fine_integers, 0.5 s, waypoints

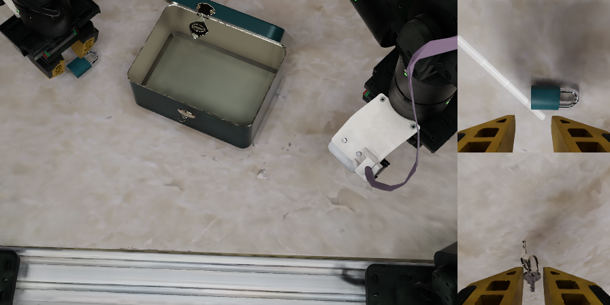R 184 -240 103, 14 -15 -98, 71 70 -1, 12. L 283 175 43, -2 0 -100, 75 -67 -2, 24. Camera -104 -49 709, 37 1 -93, 4 -100 0
18402,-24013,10268,11364,27186,-1291,1219,28325,17461,4343,-28557,-12796,289,2446

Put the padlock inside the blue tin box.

18423,-23985,10286,11336,27198,-1284,0,29713,16498,4279,-28478,-12943,192,6116
